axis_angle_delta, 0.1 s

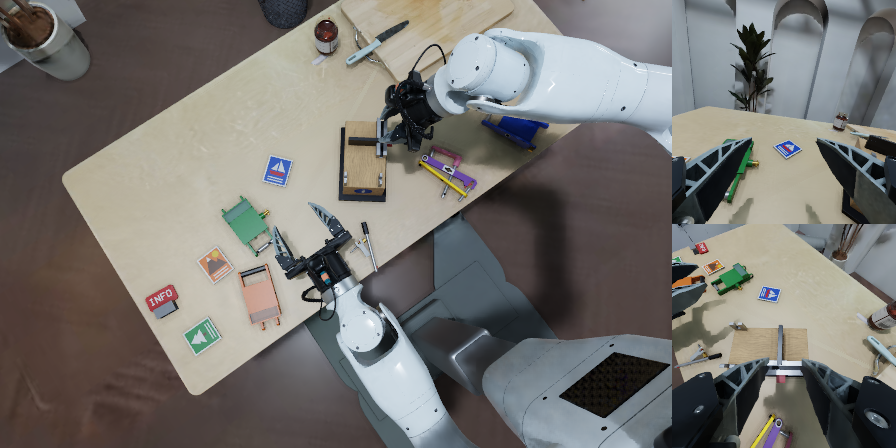R 524 -44 147, 28 42 -86, 83 -55 1, 36. L 471 204 110, 100 2 -8, 3 -99 16, 79. Camera 304 207 903, 14 -9 -99, -52 -85 0

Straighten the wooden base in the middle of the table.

right position: 0.2 1.2 -2.2; rotation: -0.56 0.82 0.08 0.7; gripper: 2.9
